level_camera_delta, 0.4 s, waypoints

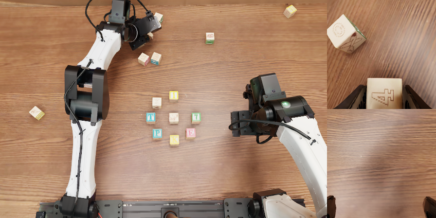R 250 772 219, -1 99 16, 100 0 2, 84. L -56 870 598, 47 75 47, 43 27 -86, 32. Camera 895, 1 94 33, 100 -1 0

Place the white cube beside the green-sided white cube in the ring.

R500500500500500500501 L500445497505502500486
